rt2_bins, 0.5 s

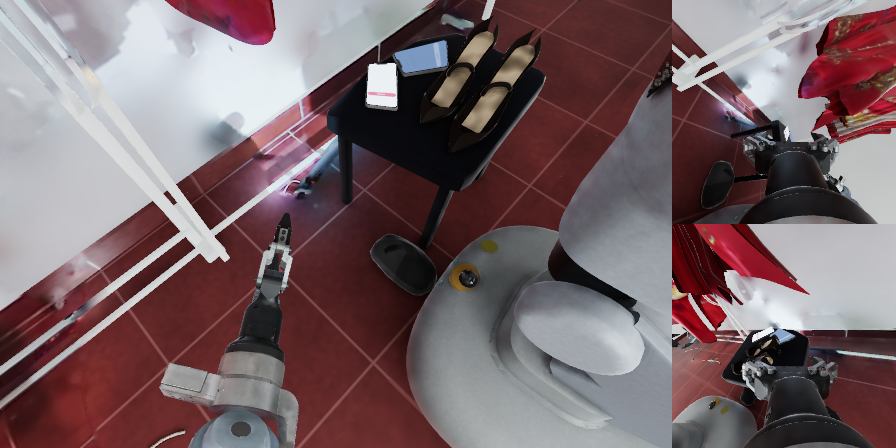R 273 -551 584, 73 42 -54, 27 -90 -34, 104. L 396 246 564, 56 -81 -19, -14 -32 94, 104. Camera 164 375 1040, 33 -35 -88, -78 -62 -4

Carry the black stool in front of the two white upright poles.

0 128 122 116 140 132 125 0 135 109 116 112 140 126 0
